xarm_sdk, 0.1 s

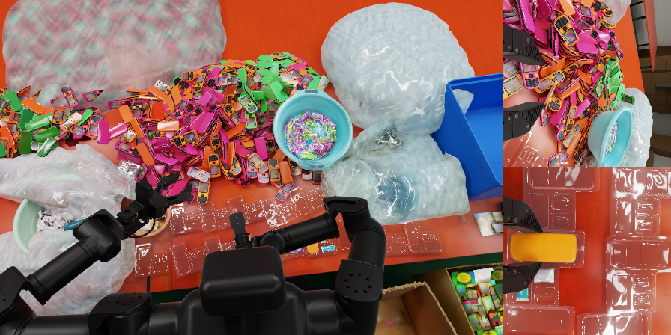R 214 -13 29, 8 2 -100, 15 -99 -1, 44. L 458 190 211, 66 -56 -50, -64 -76 0, 57. Camera 28 -31 1261, 40 -2 -92, -10 -99 -2
right.set_servo_cartesian([214.2, -13.1, 29.0, -179.7, -4.8, 8.9])
right.set_gripper_position(344)
left.set_servo_cartesian([458.2, 189.6, 211.3, -179.8, -59.7, -40.3])
left.set_gripper_position(452)

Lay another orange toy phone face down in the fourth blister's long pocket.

right.set_servo_cartesian([214.8, -13.8, 26.4, -180.1, -5.0, 9.4])
right.set_gripper_position(465)
left.set_gripper_position(458)
